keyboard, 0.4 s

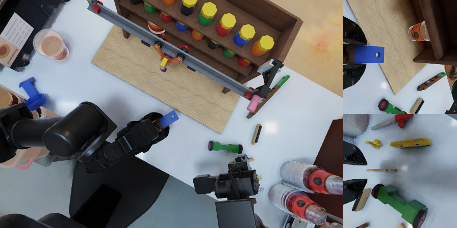R 323 744 -107, 49 87 10, -23 1 97, 24. L 32 705 31, 61 70 37, 52 0 -86, 34. Camera 840, 9 99 9, 100 -9 0

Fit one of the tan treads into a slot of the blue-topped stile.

R> d9 f11 e1 L> x34
